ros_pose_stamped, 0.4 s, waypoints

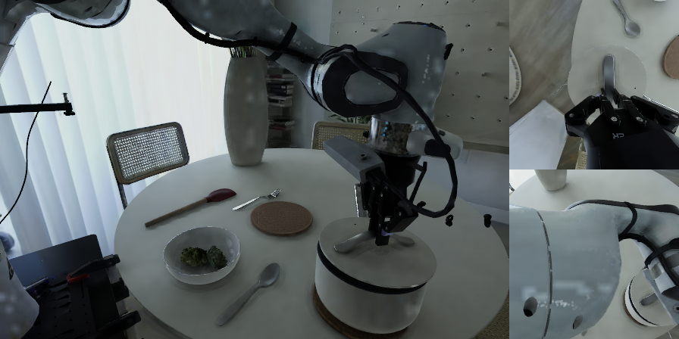R 613 -330 165, -2 1 -100, 42 91 0, 22. Camera 173 -576 487, 52 76 -39, 82 -57 -1
pose: {position: {x: 0.6129, y: -0.3302, z: 0.1654}, orientation: {x: -0.217, y: -0.976, z: -0.004, w: 0.010}}
gripper: {position: 0.0222}

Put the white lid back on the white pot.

pose: {position: {x: 0.6077, y: -0.3264, z: 0.1605}, orientation: {x: -0.213, y: -0.977, z: 0.002, w: 0.001}}
gripper: {position: 0.0000}
